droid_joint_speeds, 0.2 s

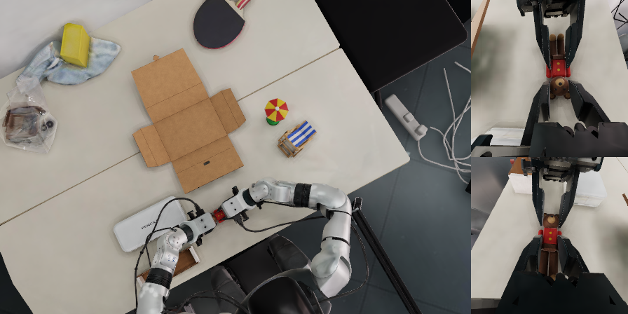R joints -56 -46 63 3 39 12 38, 257 16 25, 1 81 -58, 100 0 1, 23. L joints -69 62 -83 1 -45 6 -37, 258 53 21, -1 -70 -72, -100 2 -1, 27. Camera 223 -8 1354, 12 -7 -99, -50 -87 0

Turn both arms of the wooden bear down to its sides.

[-0.17, -0.31, -0.16, -0.51, 0.24, 0.42, -0.01, 0.71, 0.00, 0.00, 0.00, 0.00, 0.00, 0.00, 0.00, 0.80]
